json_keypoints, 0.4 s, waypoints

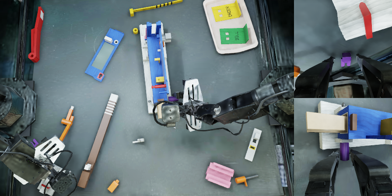R 4 -86 38, 39 45 -80, 88 6 47, 15. L -137 350 16, 27 31 -91, -69 72 4, 38. Camera -199 8 874, 24 0 -97, -4 -100 -1
{"right": {"points": [-43.2, -140.4, 134.0, -11.9, -87.6, 29.4, 19.2, -85.3, 45.8]}, "left": {"points": [-169.5, 312.5, 125.0, -156.9, 370.8, 17.0, -117.2, 329.1, 14.5]}}

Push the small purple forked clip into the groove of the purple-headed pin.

{"right": {"points": [-43.1, -140.6, 133.9, -5.2, -87.3, 32.8, 12.5, -86.0, 42.1]}, "left": {"points": [-168.6, 314.6, 124.1, -156.1, 373.1, 16.1, -116.5, 331.1, 13.4]}}
